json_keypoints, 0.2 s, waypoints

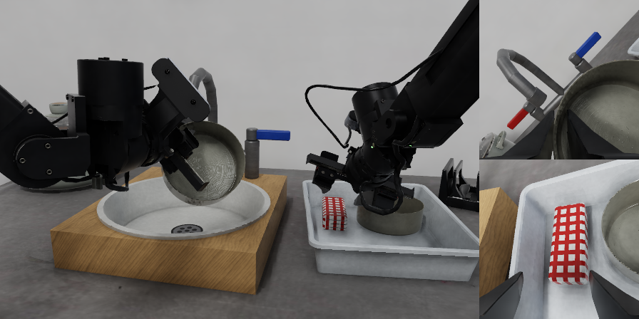R 453 -132 75, 71 27 -65, 6 -94 -33, 55. L 326 101 203, 99 -14 -8, -15 -68 -71, 10. Camera -215 -75 311, 95 17 -26, 18 -98 0
{"right": {"points": [367.9, -165.1, 152.6, 450.8, -97.0, 87.0, 455.6, -167.7, 62.5]}, "left": {"points": [208.0, 117.4, 212.1, 324.2, 90.4, 191.9, 328.8, 110.8, 213.2]}}

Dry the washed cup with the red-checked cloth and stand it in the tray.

{"right": {"points": [367.0, -164.7, 151.1, 451.2, -99.6, 84.1, 453.0, -170.4, 59.5]}, "left": {"points": [209.4, 113.6, 206.8, 324.7, 82.5, 191.3, 328.8, 100.0, 200.2]}}
